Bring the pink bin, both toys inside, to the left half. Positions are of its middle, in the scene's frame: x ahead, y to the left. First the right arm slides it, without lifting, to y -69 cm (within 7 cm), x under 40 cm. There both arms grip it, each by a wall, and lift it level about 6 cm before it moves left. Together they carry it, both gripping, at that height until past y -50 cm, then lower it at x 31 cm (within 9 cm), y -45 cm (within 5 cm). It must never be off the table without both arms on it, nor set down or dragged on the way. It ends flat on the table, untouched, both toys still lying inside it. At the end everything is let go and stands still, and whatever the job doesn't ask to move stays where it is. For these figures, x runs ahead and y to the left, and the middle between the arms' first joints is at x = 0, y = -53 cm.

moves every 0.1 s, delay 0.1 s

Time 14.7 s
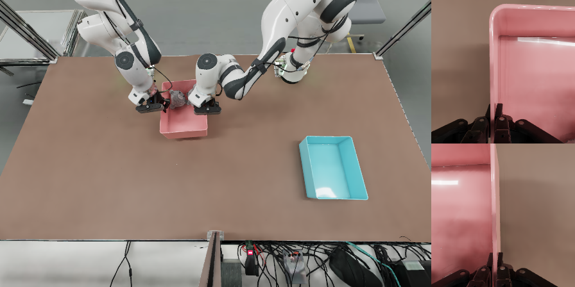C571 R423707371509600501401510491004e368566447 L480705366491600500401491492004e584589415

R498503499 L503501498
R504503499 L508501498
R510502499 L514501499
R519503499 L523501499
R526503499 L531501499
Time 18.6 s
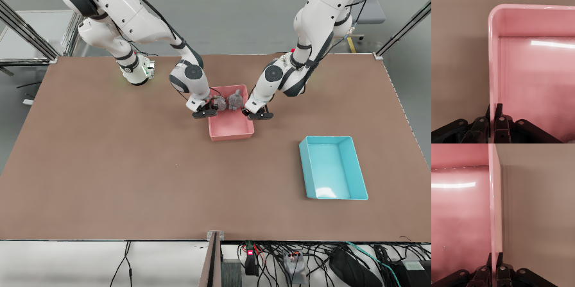C571 R485723373513599502401513490004e396585418 L542722369491600501401491491004e606573426

R494508497499501505497 L499502499
R494508497499501505497 L498502499
R494508497499501505497 L498502499
R494508497499501505497 L498502499
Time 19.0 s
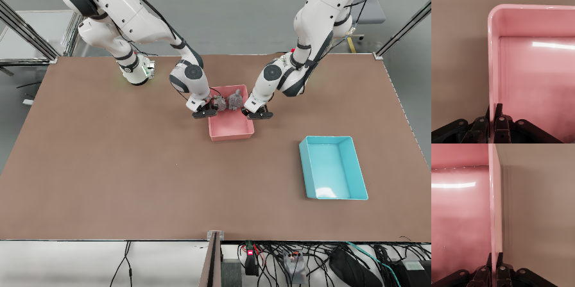C571 R485723373513599502401513490004e396585418 L542722369492600499401492491003e606573426

R494508497499501505497 L498502499
R494507497499501505537 L499501499500500501537
R494506497499501505537 L499500499500500501537
R494503497499501504536 L499497499500500501537
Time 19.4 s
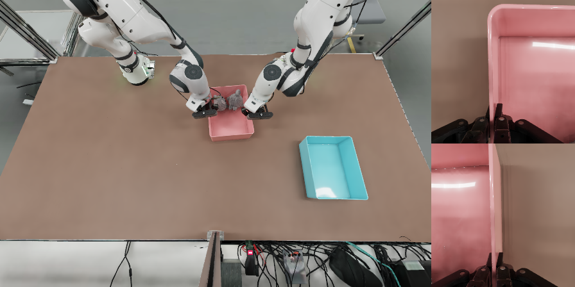C571 R484723373512599502401512491010e396585418 L542722368492600499401492491009e606573426

R500498496499501502524 L498494502501501500525
R504486497498500501511 L496484505501502500513
R505475498 L497474506
R505457498 L498457507
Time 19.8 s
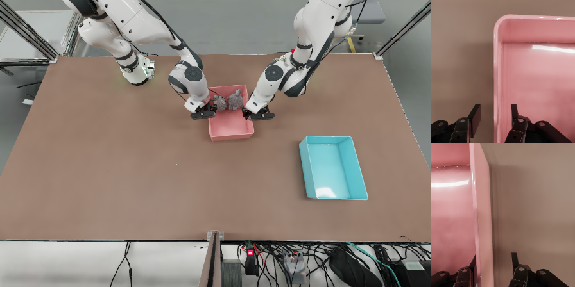C571 R481724372508600503401509491040e396584418 L543721367491600498401491490040e607573427

R504443498 L500443509
R503430500 L500431511
R503424502 L500424512
R503428503 L499429514502502501500
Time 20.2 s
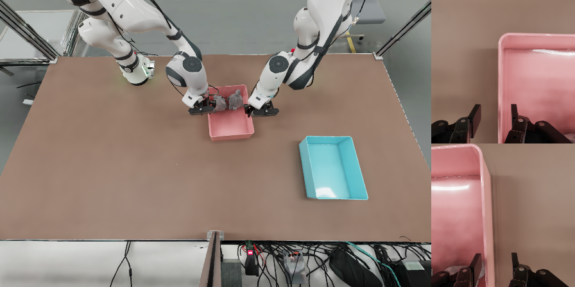C571 R480710371507600501401507492040e392579424 L545707365493600497401492490040e610569438

R504436502 L498437514503502502500
R506453502501499497500 L495454515503502502500
R508466502501499497500 L493468514504502502500
R510480502501499497500 L491482514505503503500
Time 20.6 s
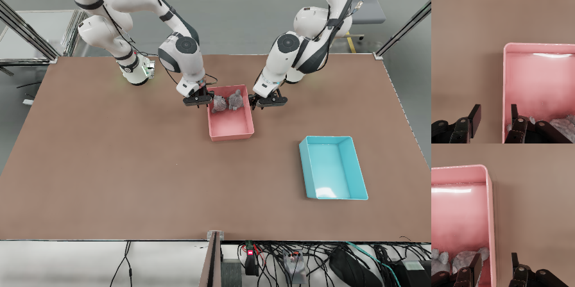C571 R478693371506600500400506492040e385573432 L547690365494600495401493489040e614566452

R512489501501499497500 L490491513505503503500
R513492501502499497500 L489495512505503503500
R513493502502498497500 L489496512505503503500
R513493501501498497500 L489496512505503503500
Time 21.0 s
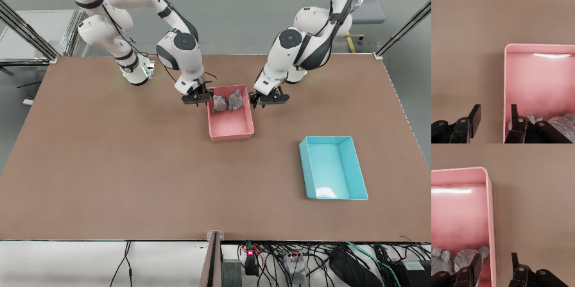C571 R477691371506600500400506493040e384572433 L548687365494600495401493489040e615566454

R513493501501498497500 L489496513505503503500
R513493500 L489496511504502503500
R510494499 L491496508503501502500
R506497498 L495497504
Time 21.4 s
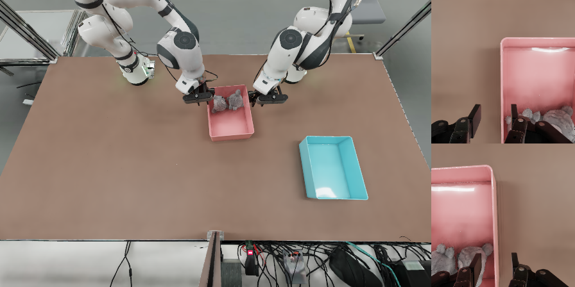C571 R479689372508600501401508491040e384572433 L546687368492600498401492491040e614566454

R503500498 L499498502
R501502499 L501499500
R500503500
R501503500
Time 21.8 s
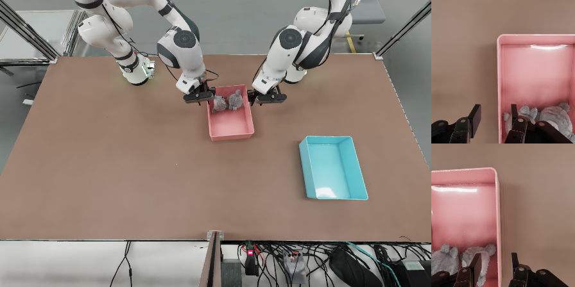C571 R480688372509600500401509491040e384572433 L545686369491600500401491492040e614566454

R501503500
R501502500
hold
hold
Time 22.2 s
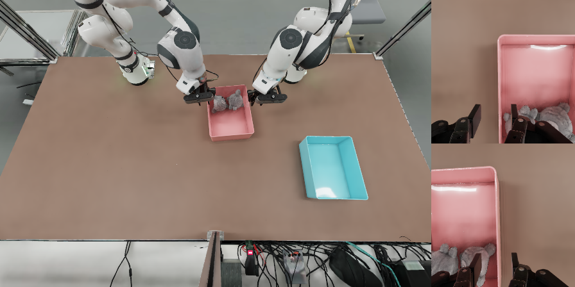C571 R480689372509600501401509491040e384573433 L545686368491600500401491491040e614566454

hold
hold
hold
hold
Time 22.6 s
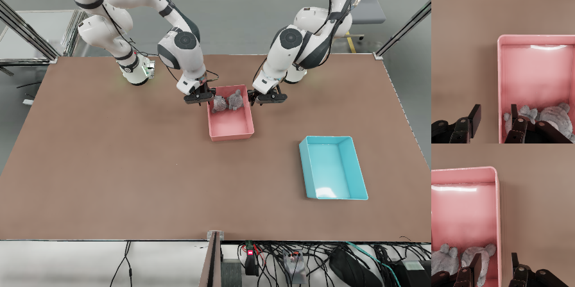C571 R480689372509600501401509491040e384573432 L545686368491600499401491491040e614566455

hold
hold
hold
hold
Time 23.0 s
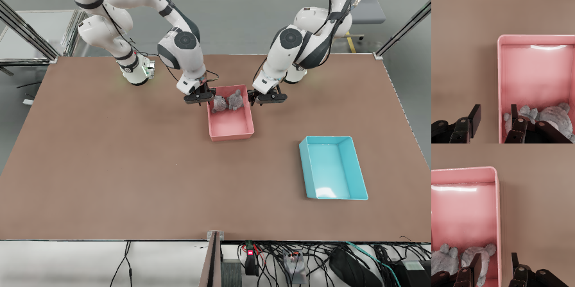C571 R480689372509600501401509491040e384573432 L545686368491600500401491491040e614566455

hold
hold
hold
hold
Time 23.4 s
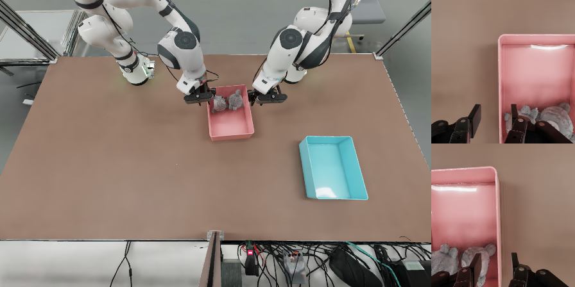C571 R480689372509600501401509491040e384573432 L545686369491600500401491491040e614566455

done
